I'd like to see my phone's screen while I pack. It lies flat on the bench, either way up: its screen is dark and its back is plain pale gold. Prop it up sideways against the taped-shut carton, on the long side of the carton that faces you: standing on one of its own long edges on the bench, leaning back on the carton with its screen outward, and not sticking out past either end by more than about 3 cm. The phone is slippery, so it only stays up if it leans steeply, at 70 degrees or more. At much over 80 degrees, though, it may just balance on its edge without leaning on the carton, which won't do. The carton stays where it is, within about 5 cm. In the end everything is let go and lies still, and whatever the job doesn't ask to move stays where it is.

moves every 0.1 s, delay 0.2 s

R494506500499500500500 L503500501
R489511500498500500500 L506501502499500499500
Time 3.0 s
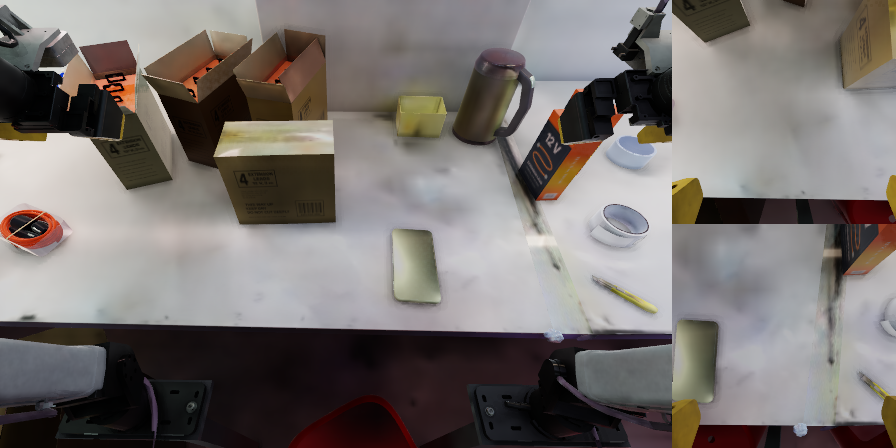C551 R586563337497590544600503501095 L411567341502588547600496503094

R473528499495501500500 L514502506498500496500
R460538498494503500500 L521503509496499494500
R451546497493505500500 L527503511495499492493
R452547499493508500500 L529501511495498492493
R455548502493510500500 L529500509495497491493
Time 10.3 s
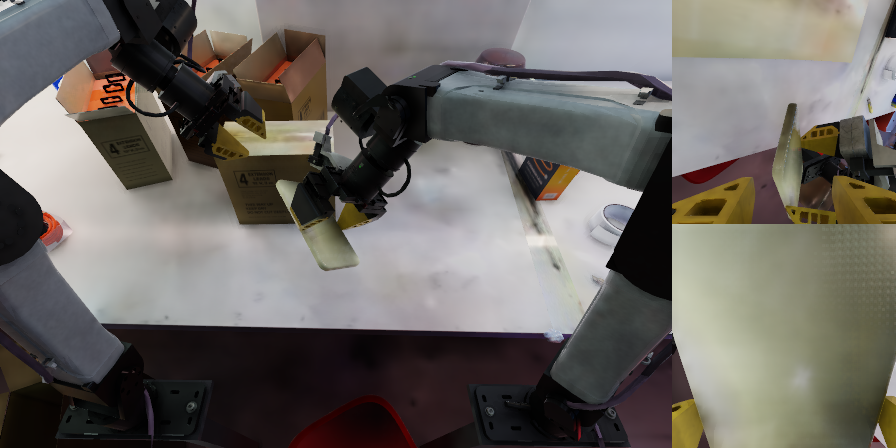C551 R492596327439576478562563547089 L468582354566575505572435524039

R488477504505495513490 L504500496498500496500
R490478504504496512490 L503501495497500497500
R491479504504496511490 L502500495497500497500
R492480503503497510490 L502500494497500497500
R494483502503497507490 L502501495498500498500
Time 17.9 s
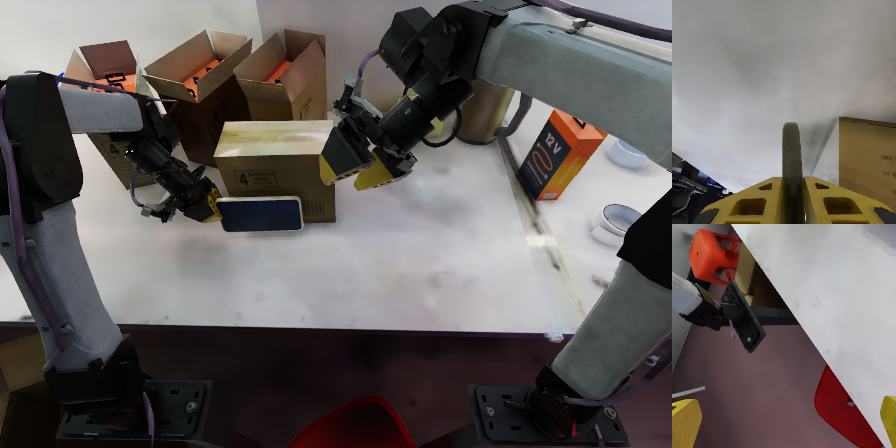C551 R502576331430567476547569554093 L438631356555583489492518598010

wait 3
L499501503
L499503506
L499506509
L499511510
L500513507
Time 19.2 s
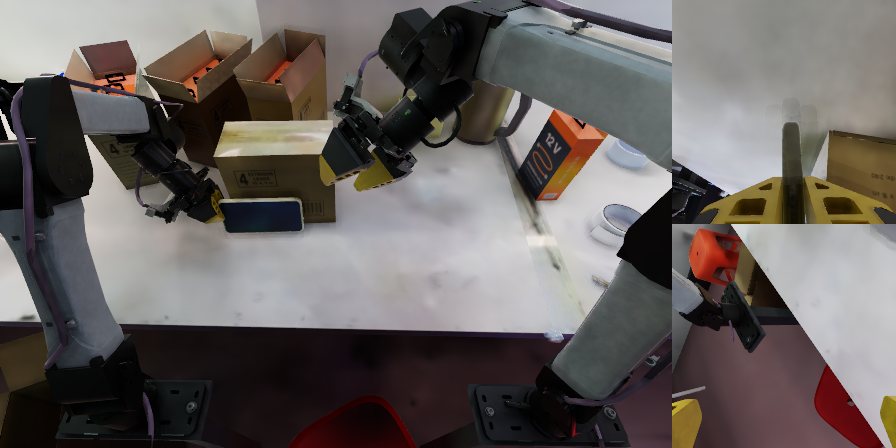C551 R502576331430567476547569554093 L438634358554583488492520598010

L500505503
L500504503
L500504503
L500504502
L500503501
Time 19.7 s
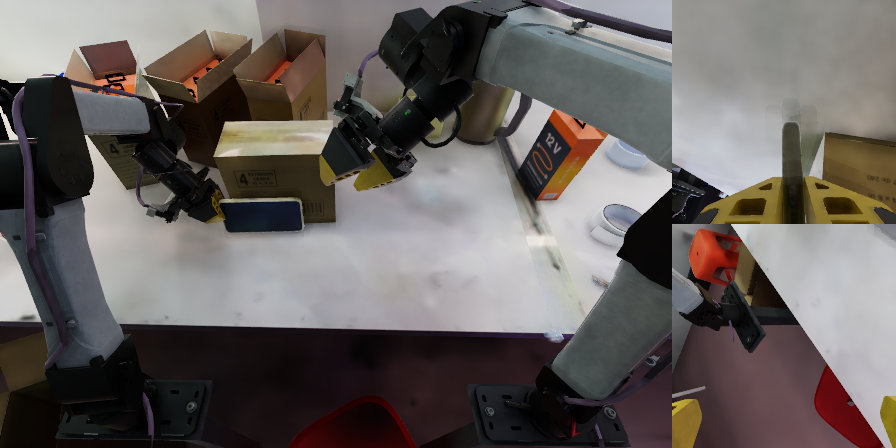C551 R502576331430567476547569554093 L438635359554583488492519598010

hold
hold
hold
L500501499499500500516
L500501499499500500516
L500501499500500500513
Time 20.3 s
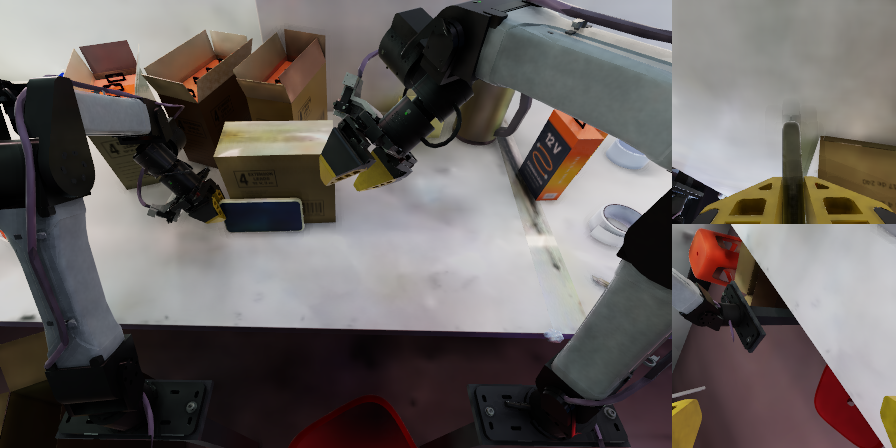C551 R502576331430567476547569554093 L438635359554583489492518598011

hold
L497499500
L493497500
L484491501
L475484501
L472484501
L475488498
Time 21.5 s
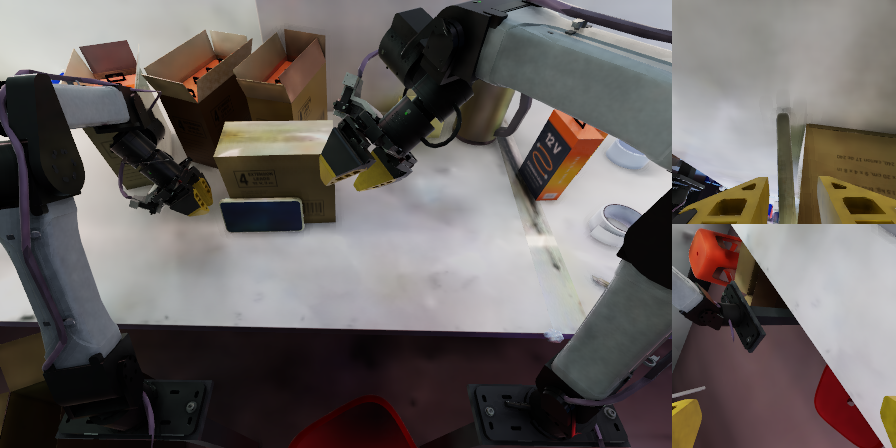C551 R502576331430567476547569554093 L431630361556582491492517598024

L495501496
L496501497
L496501498
L497501499
L498501500
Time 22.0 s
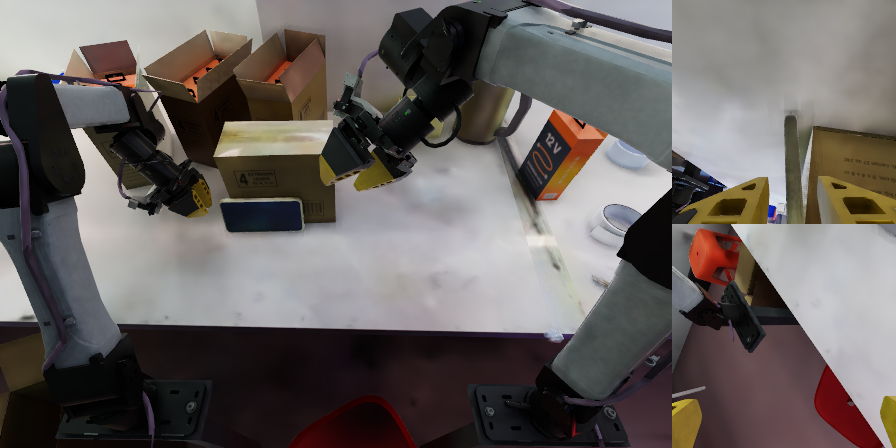C551 R502576331430567476547569554093 L430630360555583489493518598024

hold
hold
hold
hold
hold
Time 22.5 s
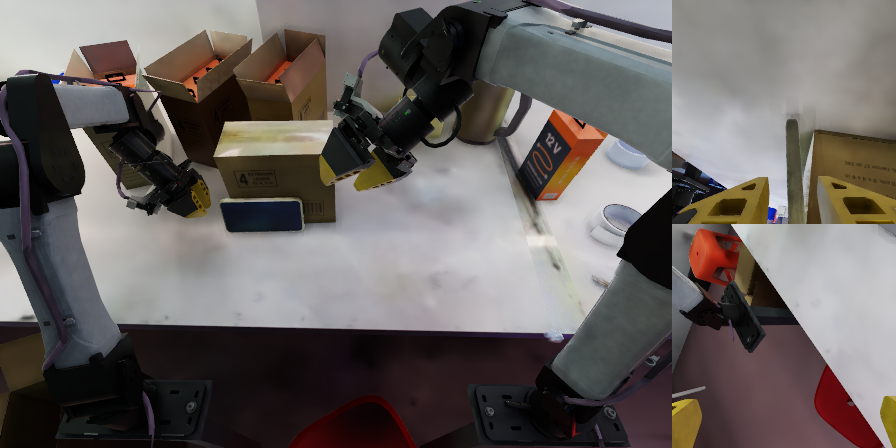C551 R502576331430567476547569554093 L429630360554583488493519598024

hold
hold
hold
hold
hold
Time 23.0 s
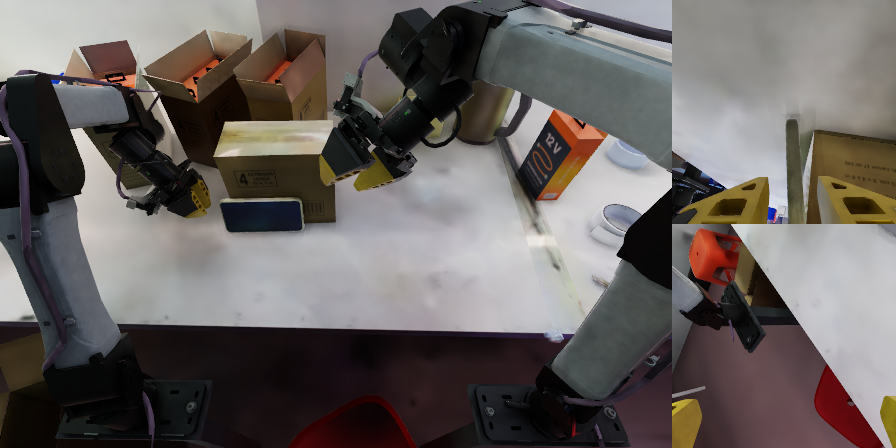C551 R502576331430567476547569554093 L429630360554583488493519598024

hold
hold
hold
hold
hold
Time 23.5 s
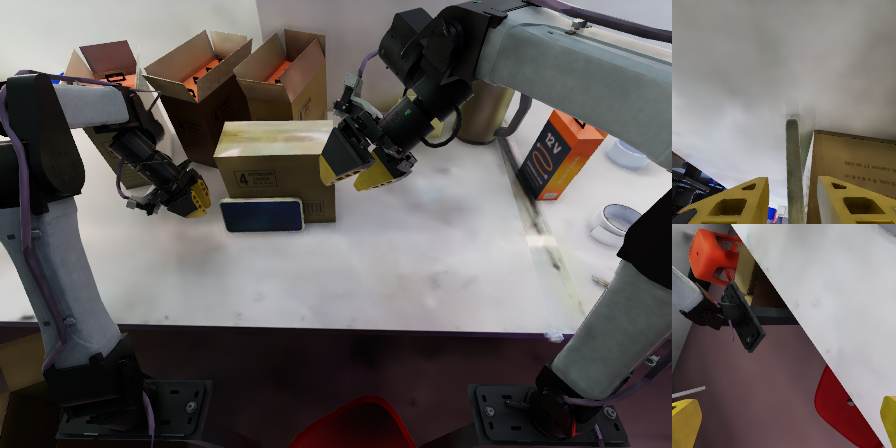C551 R502576331430567476547569554093 L429630360554583488493519598024

done
